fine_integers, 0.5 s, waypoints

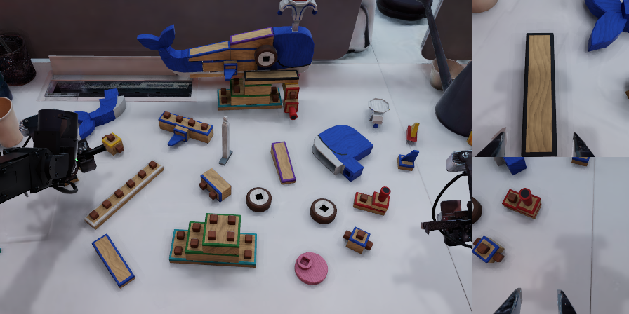R 342 -335 165, 57 6 -82, 10 -99 0, 24. L 524 350 58, 61 34 -72, 49 -87 0, 46. Camera 6 2 707, 64 0 -77, 1 -100 1
34156,-33503,16527,-29655,-1541,-9298,2429,52423,35003,5761,-26574,-6897,-10798,4634

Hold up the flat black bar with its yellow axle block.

34157,-33503,16527,-29649,-1550,-9309,2368,54779,36360,4759,-26376,-7239,-10849,4518
